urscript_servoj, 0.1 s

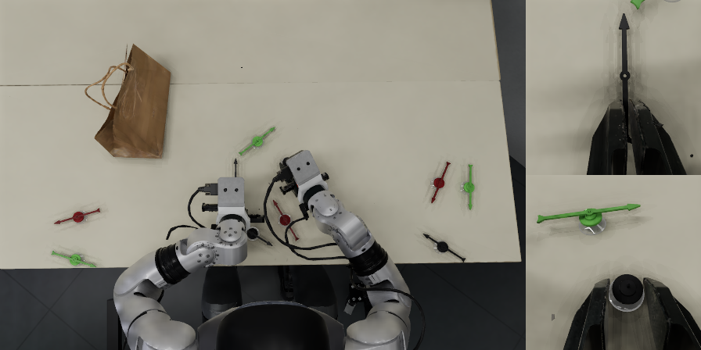R joints -25 -25 25 -15 39 50 -11, 326 -49 15, 71 40 -58, 49 -87 -1, 22. L joints -33 34 -46 -28 -92 31 85, 263 63 17, 64 0 -77, -1 -100 -1, 3. Camera 149 7 860, 18 0 -98, -2 -100 0
servoj([-0.4323, -0.4314, 0.4279, -0.2634, 0.6773, 0.8745, -0.1895]) # right
rq_move(185) # right
servoj([-0.5733, 0.5856, -0.8105, -0.4866, -1.6138, 0.5399, 1.4765]) # left
rq_move(246) # left

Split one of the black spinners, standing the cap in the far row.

servoj([-0.4334, -0.4311, 0.4255, -0.2630, 0.6764, 0.8806, -0.1838]) # right
rq_move(138) # right
rq_move(199) # left
